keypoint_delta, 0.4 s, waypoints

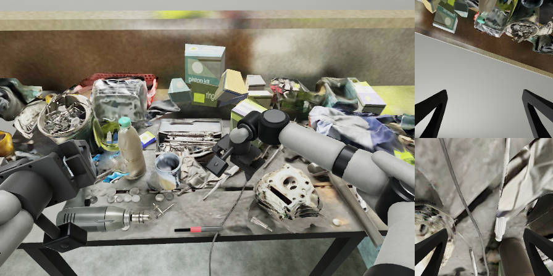R 91 663 524, 0 100 0, -73 0 68, 89. L -228 354 299, -6 37 93, -93 31 -18, 89. Camera 743, 1 72 70, 100 -1 0

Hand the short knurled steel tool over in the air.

R501502516500499499501499500
